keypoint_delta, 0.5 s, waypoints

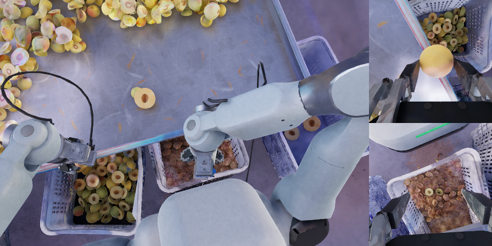R 56 981 146, 2 99 -10, -100 3 3, 85. L -317 916 147, -1 100 4, -18 4 -98, 54. Camera 1438, 0 96 27, 100 0 0

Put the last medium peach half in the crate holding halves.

R466480526492505502484495514 L473520435506498497522502483
